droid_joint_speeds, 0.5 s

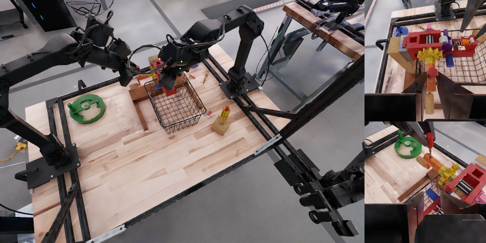R joints 10 94 94 -61 36 45, 33 -59 272, 51 48 -71, 71 -71 2, 20. L joints 17 92 90 -43 9 19, 105 24 279, 6 -71 -70, -99 4 -12, 11. Camera -445 102 774, 44 -23 -87, -46 -89 1

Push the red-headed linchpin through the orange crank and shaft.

[0.00, 0.00, 0.00, 0.00, 0.00, 0.00, 0.76, 0.01, -0.02, -0.07, 0.06, 0.00, 0.00, 1.00]
